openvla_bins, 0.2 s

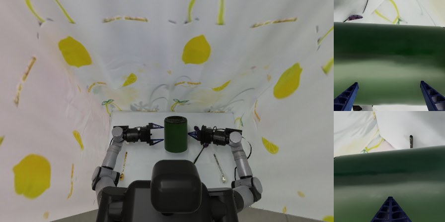R 142 147 1152, -89 -13 43, 1 96 29, 0. L -28 147 1154, 98 -5 18, 0 -96 -29, 83. Camera 1299, 1 -41 -91

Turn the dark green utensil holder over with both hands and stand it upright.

129 127 134 154 138 131 0 128 127 133 153 120 123 202
